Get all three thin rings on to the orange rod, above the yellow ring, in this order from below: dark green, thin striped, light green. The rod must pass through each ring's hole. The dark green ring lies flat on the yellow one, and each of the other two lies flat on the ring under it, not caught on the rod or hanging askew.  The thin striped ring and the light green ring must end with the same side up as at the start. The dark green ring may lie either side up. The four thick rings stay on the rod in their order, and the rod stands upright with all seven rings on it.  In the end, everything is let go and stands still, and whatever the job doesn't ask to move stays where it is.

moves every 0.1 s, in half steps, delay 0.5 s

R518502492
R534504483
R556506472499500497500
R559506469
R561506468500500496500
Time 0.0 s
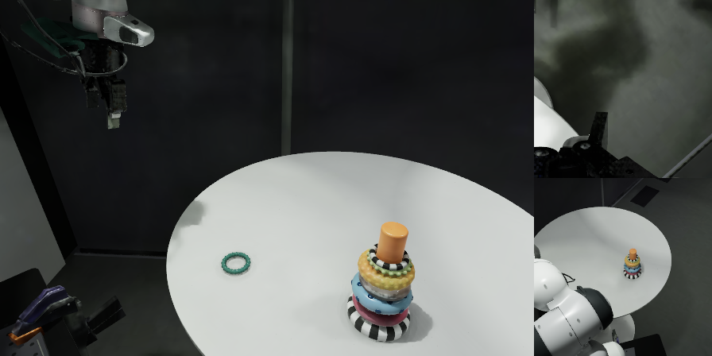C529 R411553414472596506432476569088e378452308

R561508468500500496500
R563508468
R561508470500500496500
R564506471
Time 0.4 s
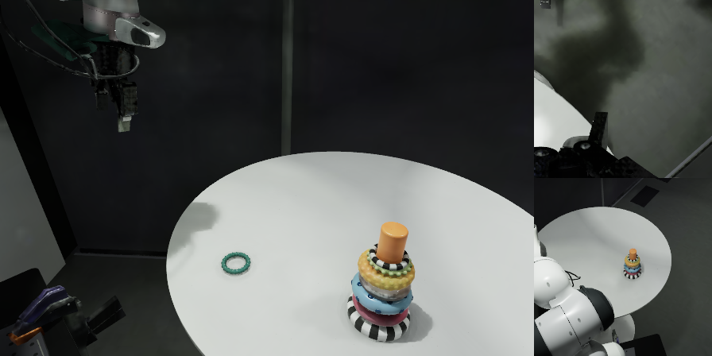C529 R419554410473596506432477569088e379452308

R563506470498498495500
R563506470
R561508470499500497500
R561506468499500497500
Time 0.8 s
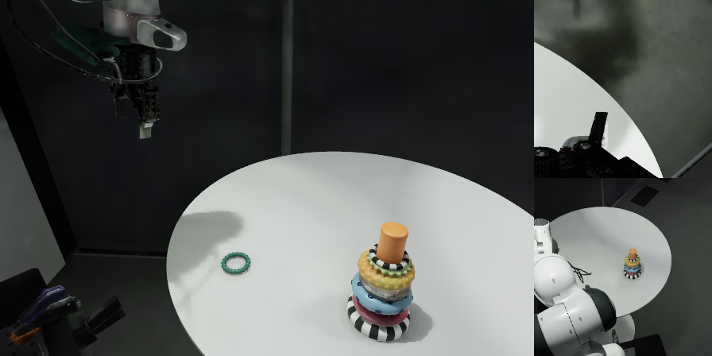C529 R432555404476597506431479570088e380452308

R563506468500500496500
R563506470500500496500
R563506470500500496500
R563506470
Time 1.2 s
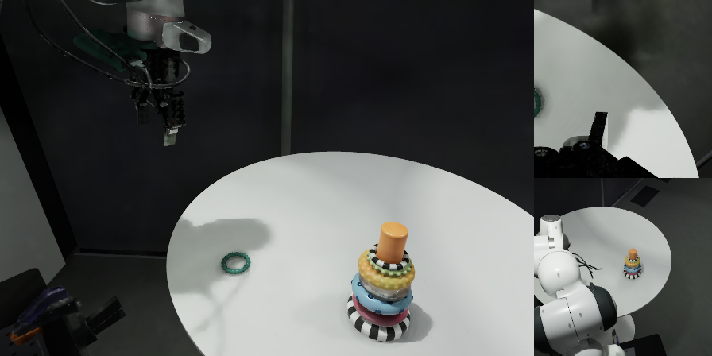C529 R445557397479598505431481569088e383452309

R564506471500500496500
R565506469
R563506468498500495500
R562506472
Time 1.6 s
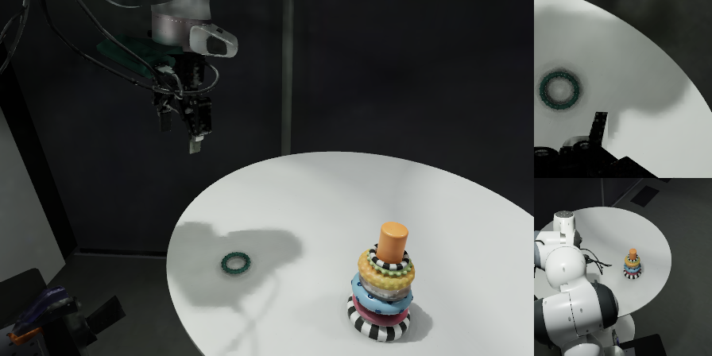C529 R457558390481598505430483570088e387452311

R563506470499500497500
R563506468499500497500
R563506468500498496500
R562506472500498496500
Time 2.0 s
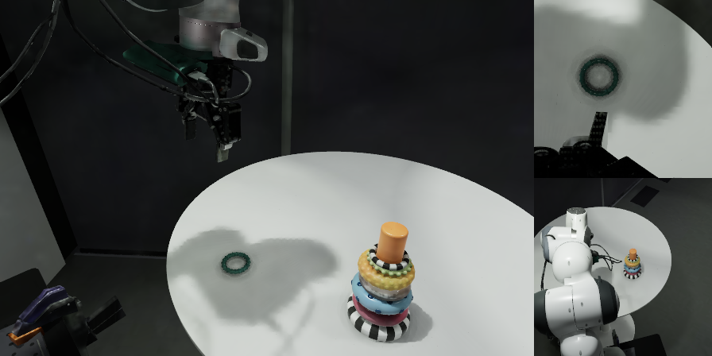C529 R470560384484599504430485570088e391453313

R563508470500500496500
R566506467
R563506470499500497500
R563504470497500497500
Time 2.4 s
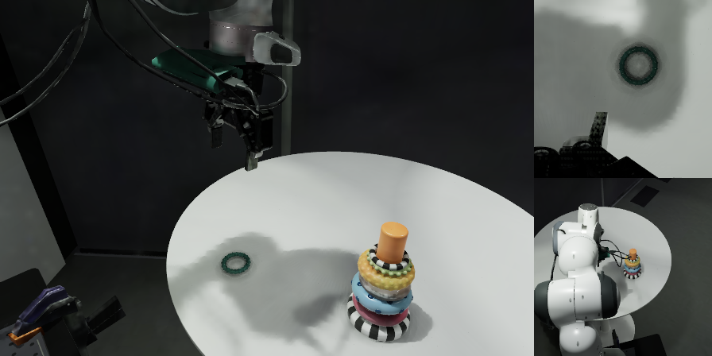C529 R483561377486599503430488570088e397454315

R563506470498500495500
R563504470
R563506468500500496500
R564506471
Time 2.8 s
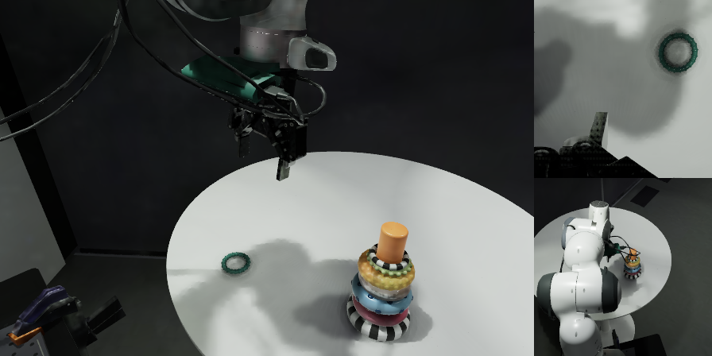C529 R496563371489599503430490570088e402456318

R564506473
R564506471501500498500
R563506468500500496500
R560504471
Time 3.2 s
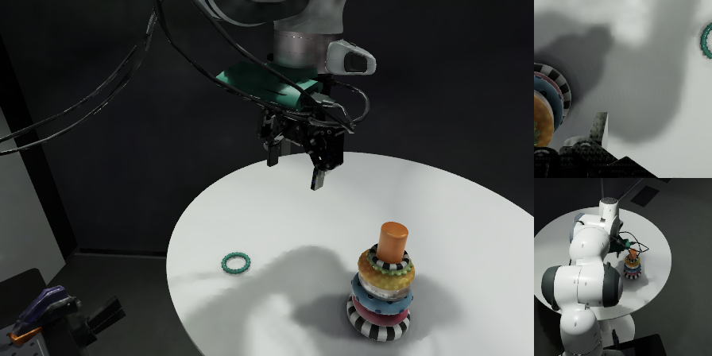C529 R509564364492600502430493571088e409459320

R562504472499500497500
R559504473499500497500
R550504476
R528502489
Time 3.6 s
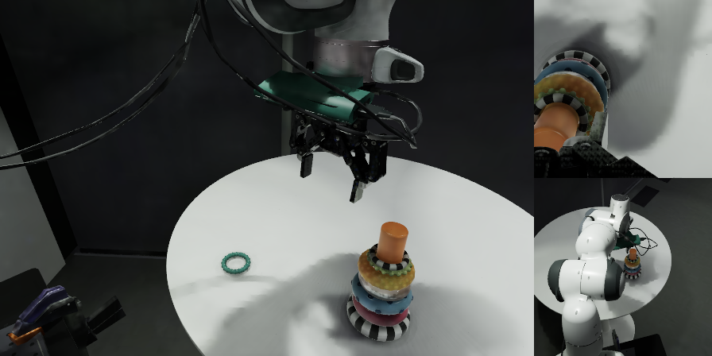C529 R522566358494600501430495571088e417463322

R523500490501500498500
R523500490
R526502488501500496500
R517502496
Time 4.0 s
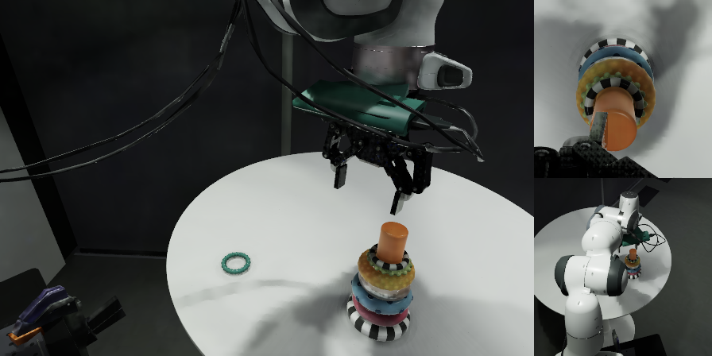C529 R534567352497600500430497571088e424467324

R511500498
R510498495499500497500
R515500493
R514502492
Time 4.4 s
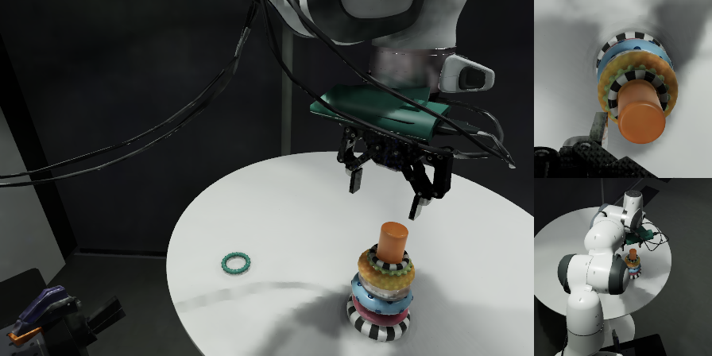C529 R539567349498600500430498571088e427470324

R515502493
R514500492
R508498497
hold
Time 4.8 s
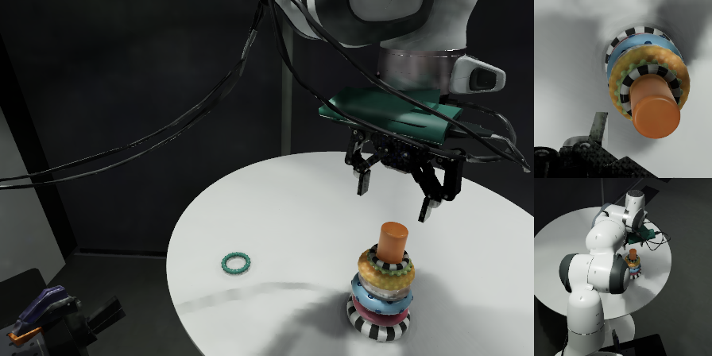C529 R541568348499600501430499571088e428471324

hold
hold
R501512509
R504526517
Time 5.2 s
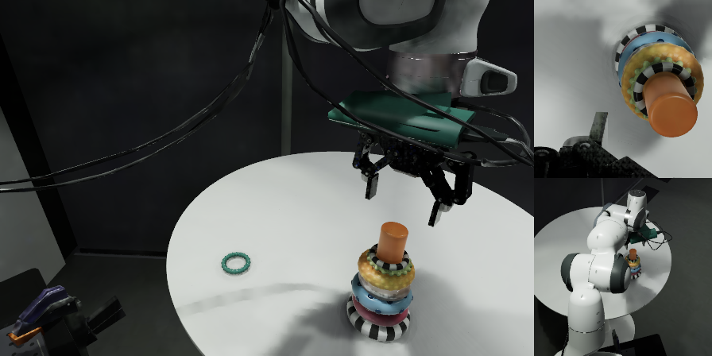C529 R544568347500600500430500571088e430472324

R504548517
R505558508
R504560501
R502554501
R502532501
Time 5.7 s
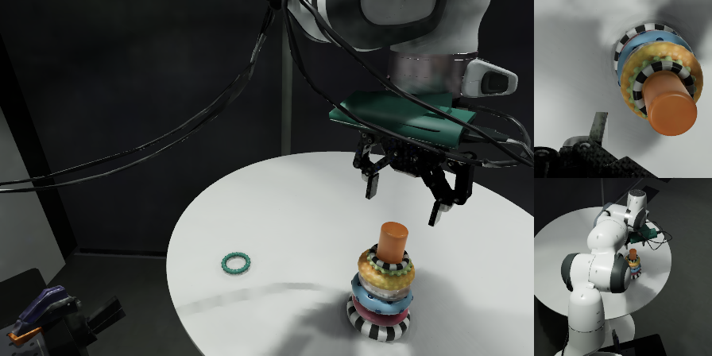C529 R544569348500600500430499571088e430473325

R502526501
R500524500
R500532500
R502522501
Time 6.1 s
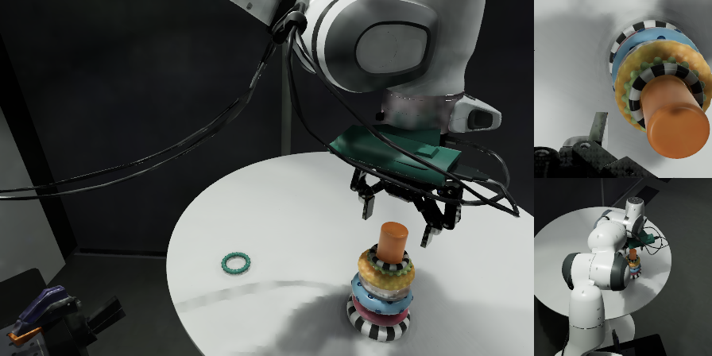C529 R545581349499600500430500571088e433476327

R502512501
R502510501
R500516500
R502518501
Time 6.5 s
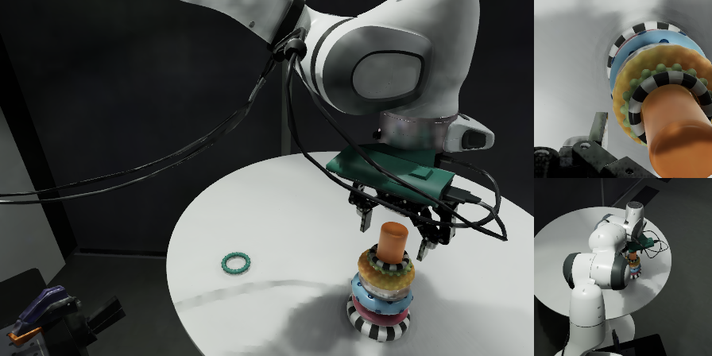C529 R544587349499600500430500571088e435478327

R502514501
R502512501501500498460
R502512501501500498460
R500508500501500498460
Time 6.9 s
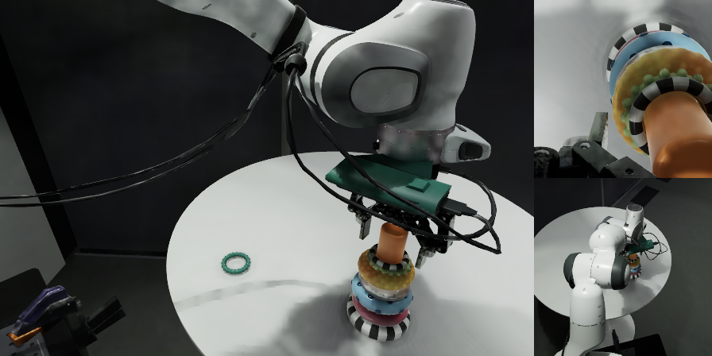C529 R544590349500600500430500571088e436479328

R500504500500500500467
R500500500500500500476
R500500500500500500480
R500500500500500500480
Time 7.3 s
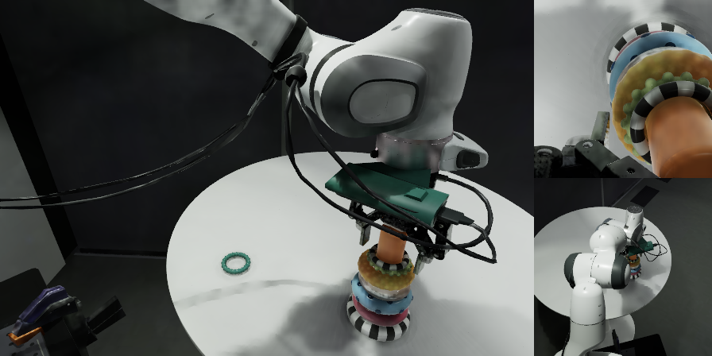C529 R545592350500600500430500571081e437480328

R500486500500500500480
R500470500
R500448500
R499438497
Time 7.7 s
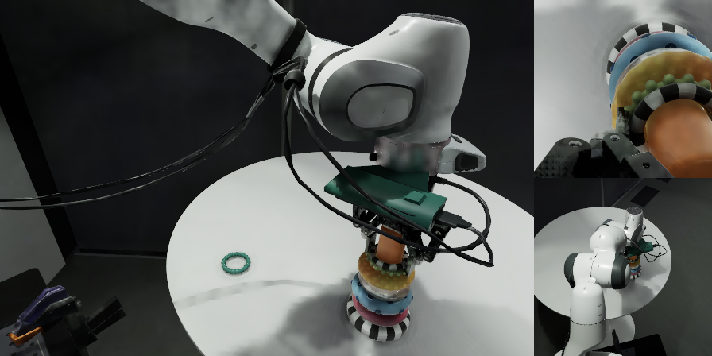C529 R545593350500600500430500571063e436480328

R499434497
R499434497
R496434500
R493434502
R477442509
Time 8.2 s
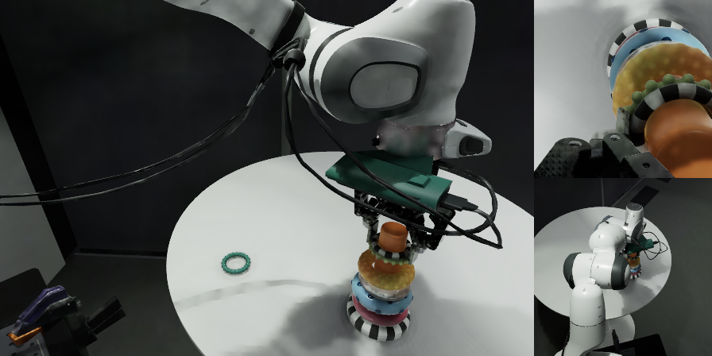C529 R545586350500600501430500571063e435478327

R465450514
R447476522
R439496526
R439514526
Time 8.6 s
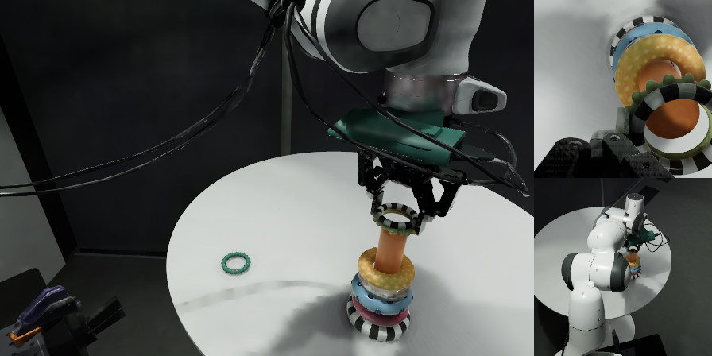C529 R545572350500600501430500571063e431473325

R441518527
R443526526
R446534524
R454544521
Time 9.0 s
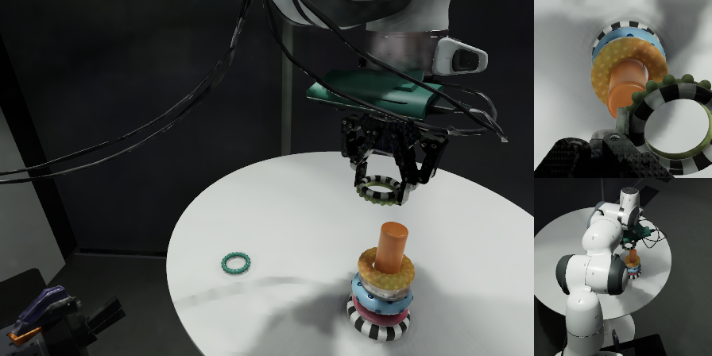C529 R537564354500600500430500571063e424468324

R457548518
R462552516
R466556515
R474560512
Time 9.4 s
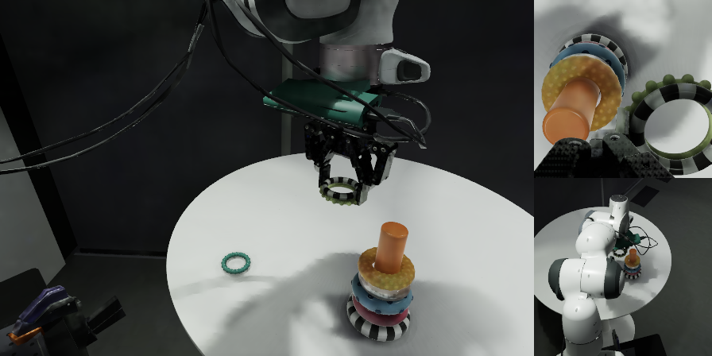C529 R524568360500600500430500571063e417463324

R479564509
R484566509
R486566510
R488566508
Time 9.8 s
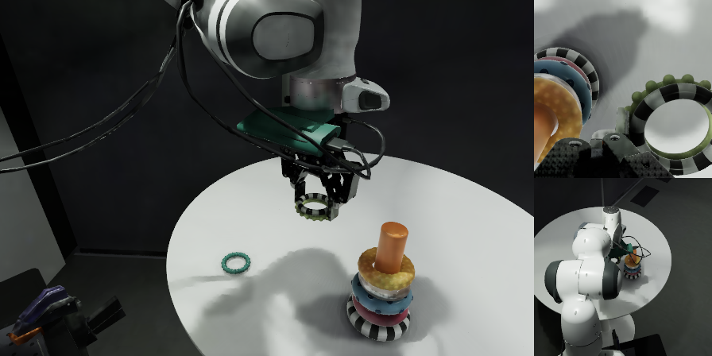C529 R516578364500600500430500571063e415463324

R491568507
R493568506
R496568505
R499562504
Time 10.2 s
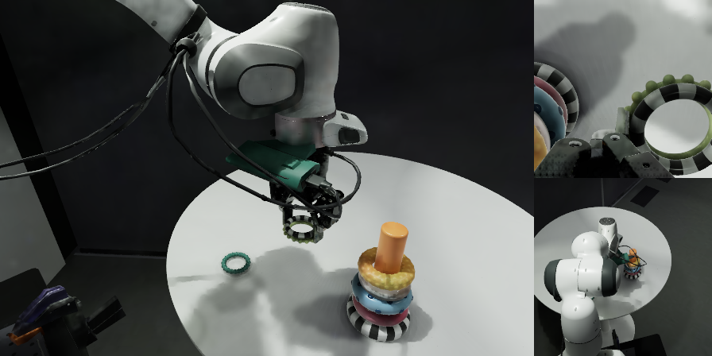C529 R511592366500600500430500571063e417465327

R499554502
R502530501
R502524501
R501522503
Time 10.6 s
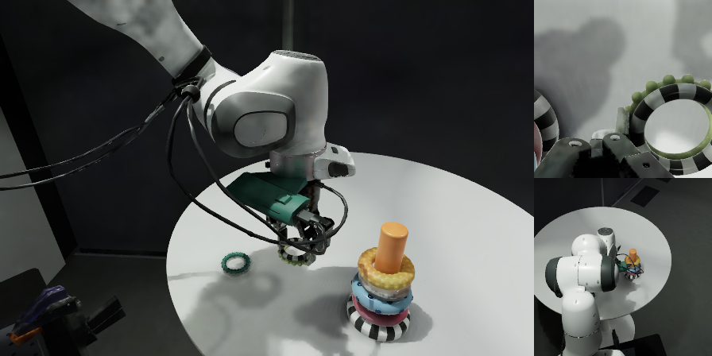C529 R509606367500600500430500571063e422469331

R501528503
R504526501
R502516501
R502514501
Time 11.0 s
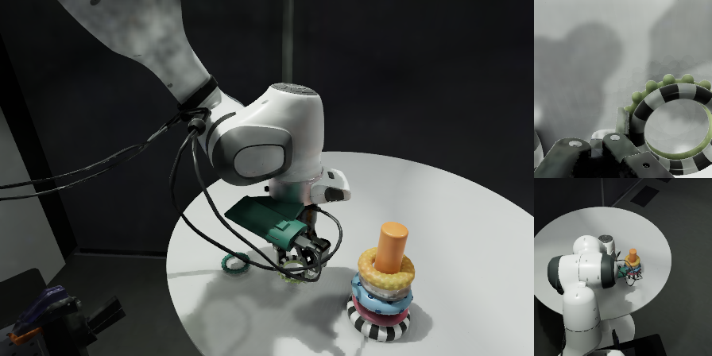C529 R509615367500600500430500571063e427474334

R501512503
R502514501
R502514501
R502510501501500498526
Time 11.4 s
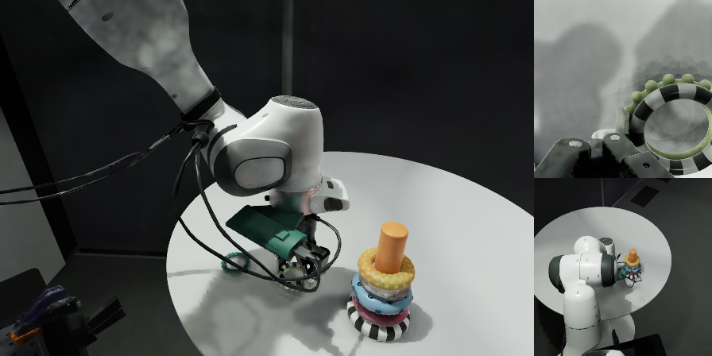C529 R509620367500600500430500571063e429476335

R502506501501500498526
R500502500500500500526
R500500500500500500517
R500500500500500500508
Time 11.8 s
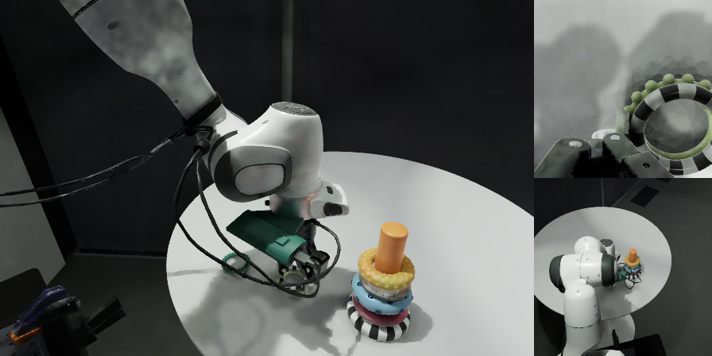C529 R509622367500600500430500571063e430477336

hold
hold
R500482500
R500464500
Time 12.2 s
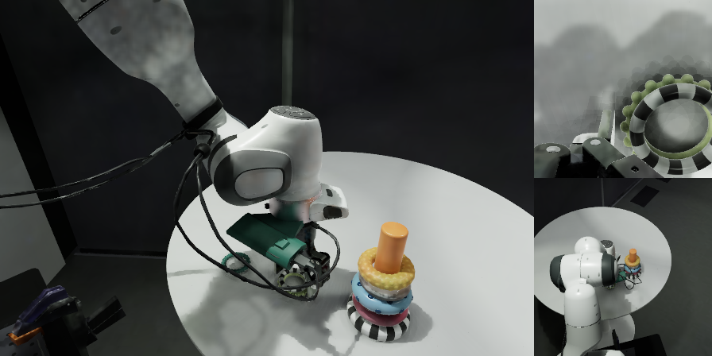C529 R509624367501600500430501571084e430478336

R480438507
R460428515
R442448523
R440474522
R441498520
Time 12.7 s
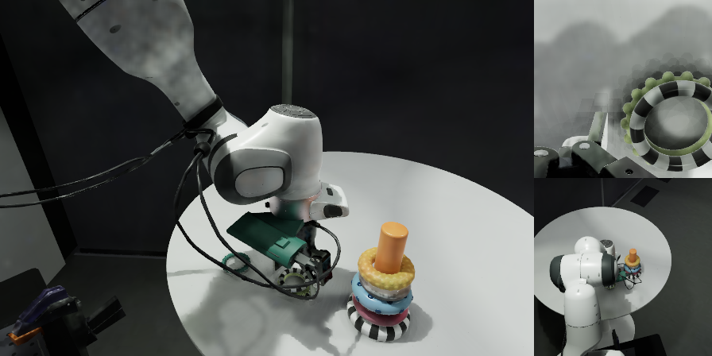C529 R509622368501600500430501571088e429477336

R441498525
R439498526
R439500526
R465504513
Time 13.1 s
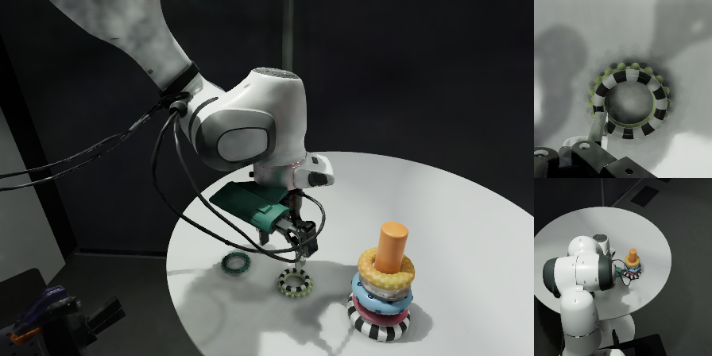C529 R501610372500600500430500571088e420469333

R472508511
R472512511
R472512513
R484518509
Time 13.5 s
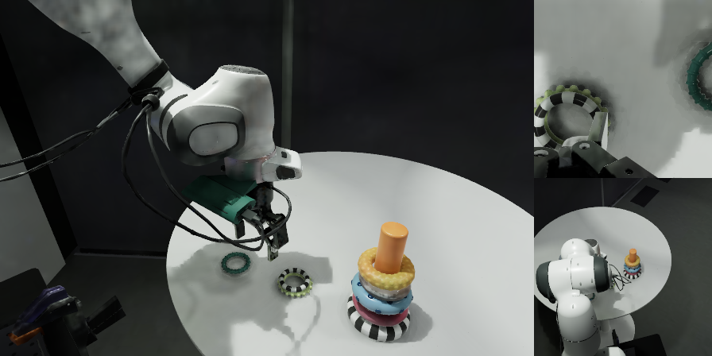C529 R489610377500600500430500571088e415466333

R496520500
R495526502
R496522505
R499516502
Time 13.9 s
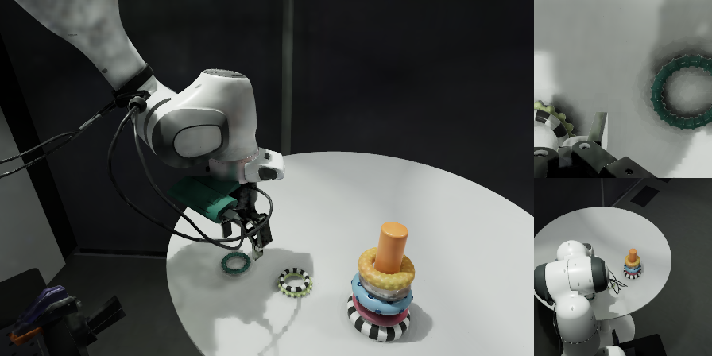C529 R482612380501600500430500571088e413465334

R502514501
R502512501
R502512501
R502512501
